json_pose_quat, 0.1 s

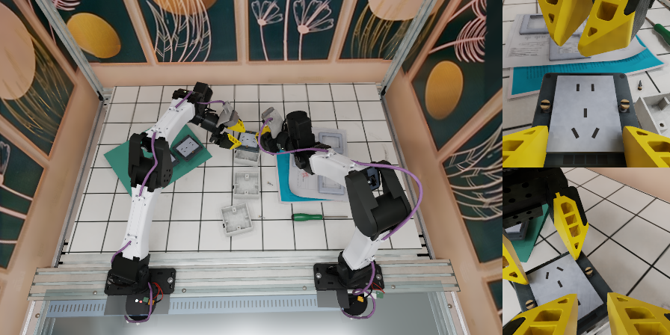R 427 -62 138, 62 64 -45, 72 -70 -1, 20. L 437 10 108, -23 -87 -44, -97 25 3, 50. Camera -142 -20 933, 49 -1 -87, -2 -100 0
{"right": {"position": [0.427, -0.062, 0.138], "rotation": [0.207, -0.787, -0.329, -0.480], "gripper": 0.020}, "left": {"position": [0.437, 0.010, 0.108], "rotation": [0.424, 0.527, -0.666, 0.315], "gripper": 0.050}}

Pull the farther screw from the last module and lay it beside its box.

{"right": {"position": [0.433, -0.057, 0.136], "rotation": [0.210, -0.784, -0.328, -0.483]}, "left": {"gripper": 0.045}}
